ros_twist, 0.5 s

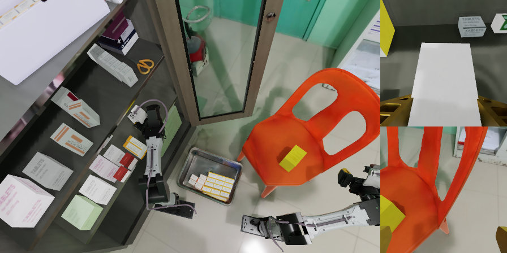R 267 -509 309, 83 -4 -55, -2 -100 4, 94. L 364 463 239, 34 78 -53, 92 -38 3, 45. Camera -34 -8 1257, 36 19 -91, 22 -97 -11

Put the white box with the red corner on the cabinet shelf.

right_twist: {linear: {x: 0.000, y: 0.000, z: 0.000}, angular: {x: 0.00, y: 0.00, z: 0.00}}
right_gripper: {position: 0.094}
left_twist: {linear: {x: 0.009, y: 0.020, z: -0.043}, angular: {x: 0.00, y: 0.00, z: 0.00}}
left_gripper: {position: 0.037}
